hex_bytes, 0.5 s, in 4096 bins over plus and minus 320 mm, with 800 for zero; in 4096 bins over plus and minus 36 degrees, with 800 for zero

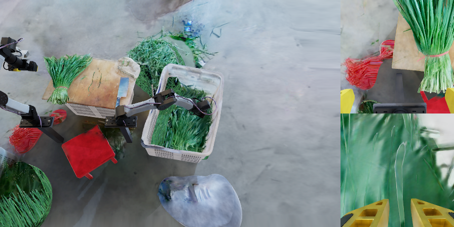R 248 1504 772, 36 89 27, 79 -15 -59, 21. L -884 1081 857, 0 97 24, 100 0 -1, 93. Camera 1333, 0 89 46, 100 0 0

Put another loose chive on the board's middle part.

7FD8028077FE81F80DFB1800800800800800800000
